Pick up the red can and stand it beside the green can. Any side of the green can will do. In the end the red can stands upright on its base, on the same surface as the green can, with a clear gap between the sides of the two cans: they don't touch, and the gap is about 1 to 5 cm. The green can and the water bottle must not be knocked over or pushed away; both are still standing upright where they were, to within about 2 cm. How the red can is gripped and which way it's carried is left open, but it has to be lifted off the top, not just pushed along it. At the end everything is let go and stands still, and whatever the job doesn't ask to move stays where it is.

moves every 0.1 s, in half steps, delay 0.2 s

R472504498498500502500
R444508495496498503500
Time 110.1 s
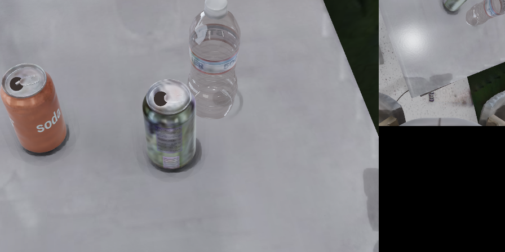C555 R547615331485593533486530406171e566582217

R426510494496494503500
R426508498496496503500
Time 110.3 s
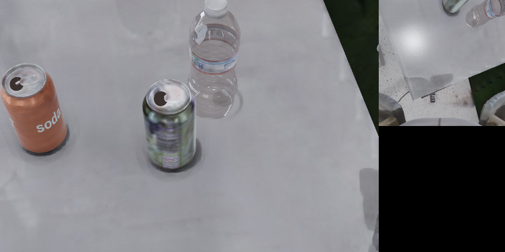C555 R542616330483594531485529405171e566582218

R428508498496496503500
R427508500496494503500
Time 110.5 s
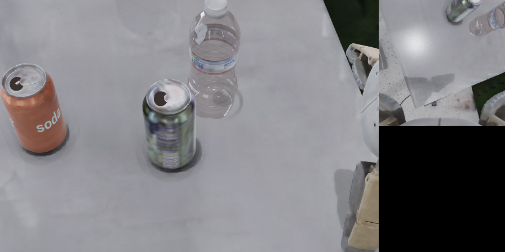C555 R535617330482594529485527405171e565582220

R425508504496496503500
R424508508494496503500
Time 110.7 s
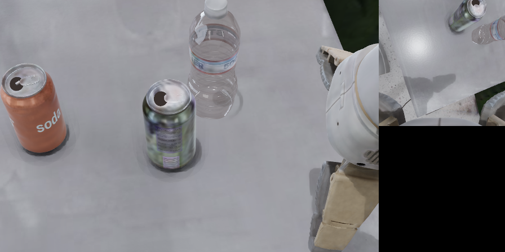C555 R528618330480594528486525404171e565582222

R451506505496496503500
R451504507497496504500
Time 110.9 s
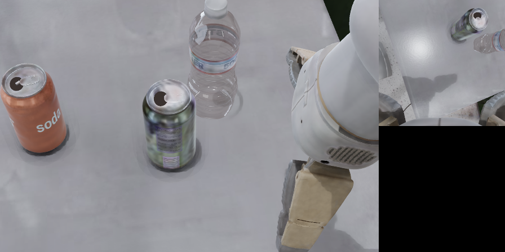C555 R521619331479594525487523404171e564582225

R438504512496498503500
R423506516496496503500
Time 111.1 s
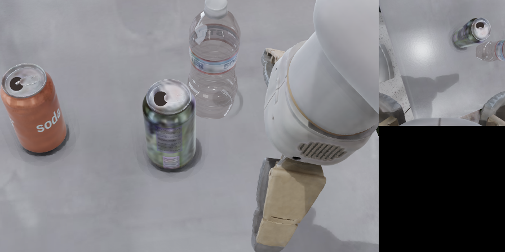C555 R517619331477594524487522403171e563582228

R452504512
R452504512497496504500
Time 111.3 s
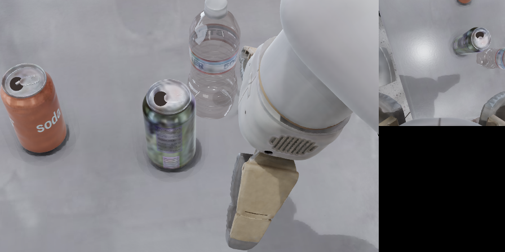C555 R509620333476595522487520403171e563583232

R439504518495496505500
R424506522493494505500
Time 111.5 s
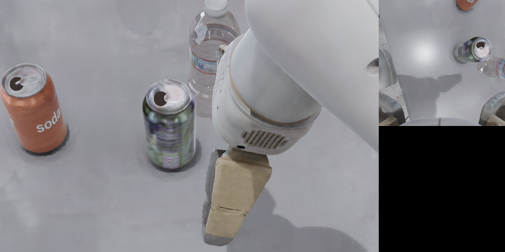C555 R506620334475594521488519403171e561583236

R453504516
R453506518498496502500
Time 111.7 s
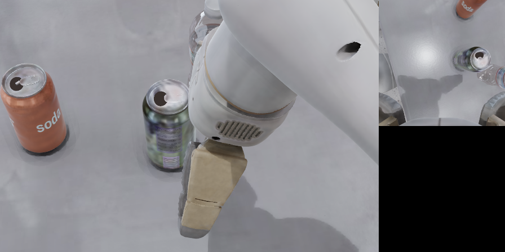C555 R498621336473594519489516402171e560584240

R442506525496498503500
R428510527493496505500
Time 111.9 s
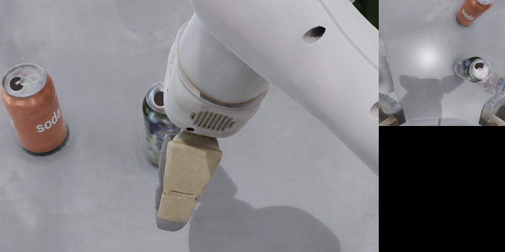C555 R495621338472594518489515402171e558584245

R455508518
R459508523498498502500e475500533
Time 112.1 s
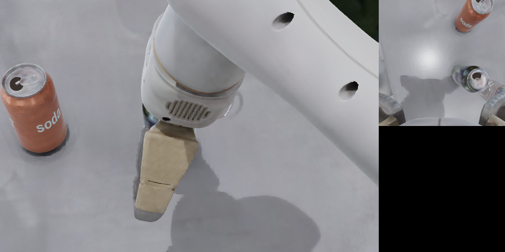C555 R487622341470594515490513401171e556585250

R447506531496498503500e466504546
R429510531495494505500
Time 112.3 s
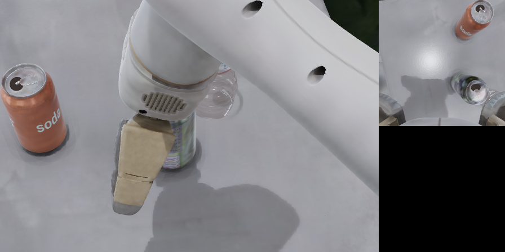C555 R484622343469594515490512401171e553586254

R457508522
R462510527496498503500
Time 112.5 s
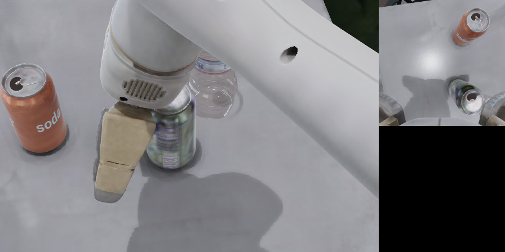C555 R477623346467594512492510401171e550586259

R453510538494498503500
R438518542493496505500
